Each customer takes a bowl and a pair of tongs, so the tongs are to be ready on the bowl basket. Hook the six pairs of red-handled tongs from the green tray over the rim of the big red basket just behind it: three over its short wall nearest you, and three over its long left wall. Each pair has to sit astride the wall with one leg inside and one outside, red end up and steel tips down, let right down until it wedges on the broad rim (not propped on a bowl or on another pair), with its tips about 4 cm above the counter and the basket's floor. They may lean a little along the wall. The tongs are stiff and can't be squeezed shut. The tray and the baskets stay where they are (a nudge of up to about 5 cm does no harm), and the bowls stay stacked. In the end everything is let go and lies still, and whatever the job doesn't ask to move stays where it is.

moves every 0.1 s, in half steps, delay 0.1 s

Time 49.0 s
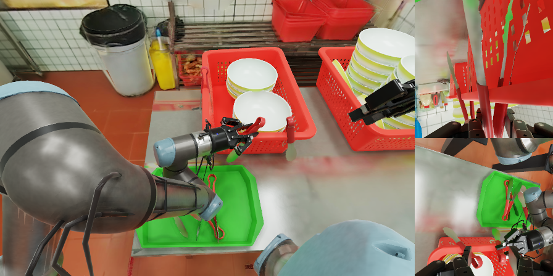C554 R583586327453588510413456477054 L539633358589518542461482590031

L500498500501500502523
L500498500500500500523
L491484497500500500520
L483474493500500500505
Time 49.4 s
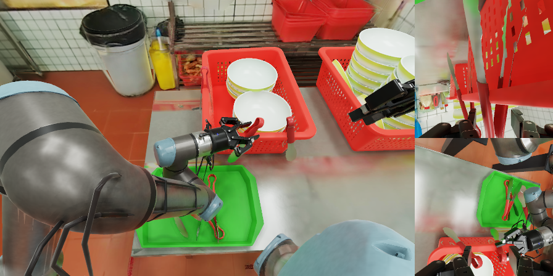C554 R583586327453588510413456477054 L539633358589519542461482590051

L453470468488498502500
L424468448476496503500
L415488440446486516500
L412508437419476529500
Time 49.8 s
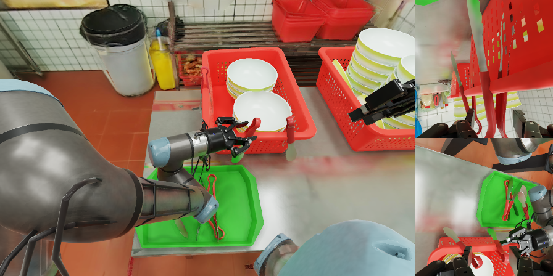C554 R583586327453588510413456477054 L535630355588521542460485591054

L420528443401466540500
L428544447393456547500
L435552451391446554500
L438558454393440559500
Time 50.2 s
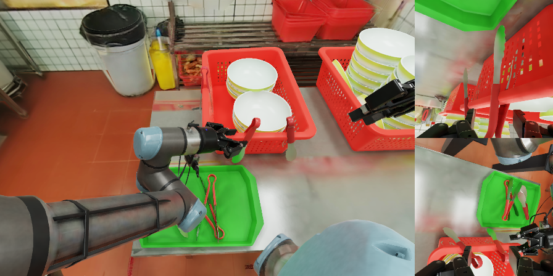C554 R583586327453588510413456477054 L526633348578549539450513585054

L441560457396428565500
L444560460402422569500
L445560462410412575500
L447560464415406580500
